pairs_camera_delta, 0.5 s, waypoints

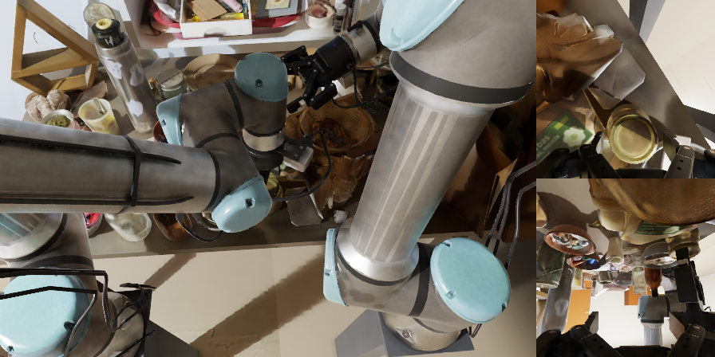R 20 -175 724, -85 51 10, 41 77 -49, 88. L -4 16 749, 1 53 85, -49 74 -46, 77. Camera 724, -1 -53 -85

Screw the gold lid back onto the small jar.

R: position x=+0 y=+0 z=+0 | L: position x=+0 y=-64 z=-100 rotation rx=+0.0 ry=+0.0 rz=+0.0
